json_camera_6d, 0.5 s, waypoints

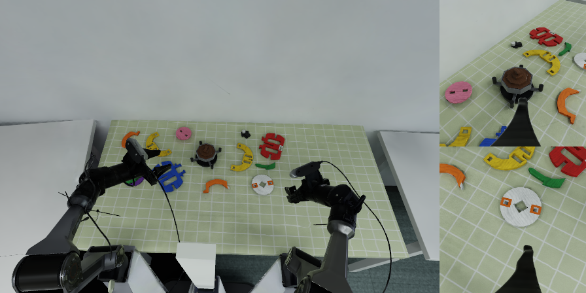R 257 134 831, -25 1 97, 91 -35 24, 59. L -193 45 828, 70 -24 67, 61 68 -40, 61. Camera 944, 2 -55 -83
{"right": {"position": [0.257, 0.134, 0.831], "rotation": [-0.337, -0.938, -0.083, 0.907, -0.347, 0.238], "gripper": 0.059}, "left": {"position": [-0.193, 0.045, 0.828], "rotation": [0.365, -0.691, -0.624, 0.615, 0.682, -0.396], "gripper": 0.061}}

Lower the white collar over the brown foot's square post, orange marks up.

{"right": {"position": [0.256, 0.132, 0.829], "rotation": [-0.339, -0.937, -0.089, 0.905, -0.350, 0.242], "gripper": 0.060}, "left": {"position": [-0.190, 0.051, 0.827], "rotation": [0.348, -0.700, -0.624, 0.602, 0.677, -0.423], "gripper": 0.060}}
